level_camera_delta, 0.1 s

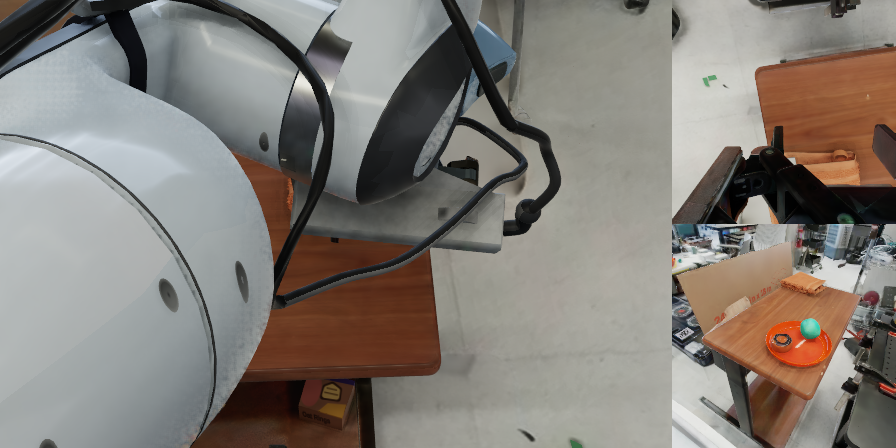R 36 644 372, -2 100 -2, -100 -2 9, 68. Camera 884, 0 86 51, 100 0 0

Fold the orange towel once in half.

R507521543501497500501
